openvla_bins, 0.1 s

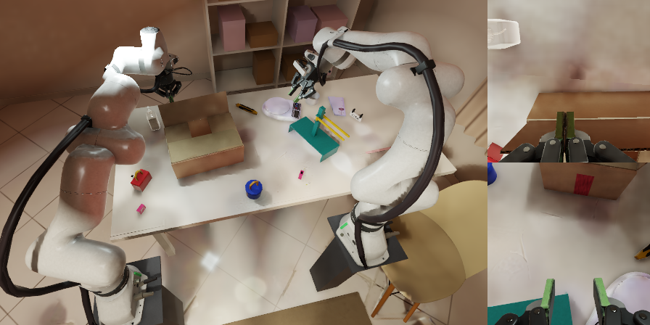R 234 -309 1237, -55 64 54, -46 -77 44, 39. L -348 -305 1264, 0 55 83, 95 -27 18, 0. Camera 1084, 0 -59 -81

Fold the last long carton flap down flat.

134 129 126 128 129 127 119 128 130 129 128 127 129 0
